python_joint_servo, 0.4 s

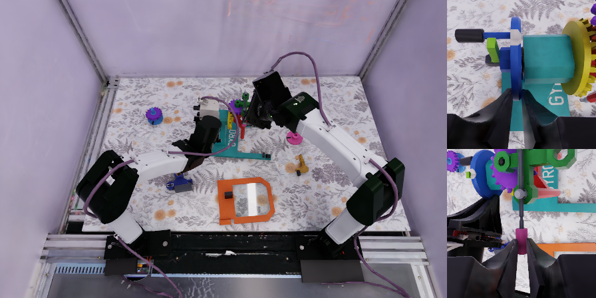R joints 36 91 90 -48 6 49, 336 -43 253, 61 32 -73, -9 -88 -46, 12. L joints -48 94 53 11 -34 -16, 387 76 152, 93 -8 -37, -9 -100 0, 9. Camera -194 15 965, 51 2 -86, 1 -100 -1
right.servo_j([0.626, 1.595, 1.571, -0.835, 0.110, 0.861])
right.gripper.move(0.012)
left.servo_j([-0.831, 1.640, 0.923, 0.200, -0.594, -0.283])
left.gripper.move(0.009)

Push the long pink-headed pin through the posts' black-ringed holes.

right.servo_j([0.611, 1.617, 1.567, -0.780, 0.119, 0.846])
right.gripper.move(0.000)
left.gripper.move(0.000)
